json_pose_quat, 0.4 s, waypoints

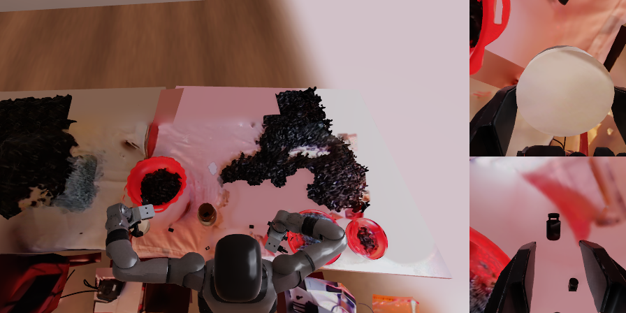R 178 -147 49, -10 3 -99, 41 91 -1, 35. L 185 368 141, 4 -14 -99, -94 -34 1, 69. Camera -115 14 1175, 51 1 -86, 3 -100 1
{"right": {"position": [0.178, -0.147, 0.049], "rotation": [0.053, -0.210, -0.976, -0.006], "gripper": 0.035}, "left": {"position": [0.185, 0.368, 0.141], "rotation": [0.043, 0.817, -0.572, 0.057], "gripper": 0.069}}

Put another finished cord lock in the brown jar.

{"right": {"position": [0.176, -0.148, 0.015], "rotation": [0.050, -0.212, -0.976, -0.004], "gripper": 0.036}, "left": {"position": [0.185, 0.368, 0.142], "gripper": 0.028}}
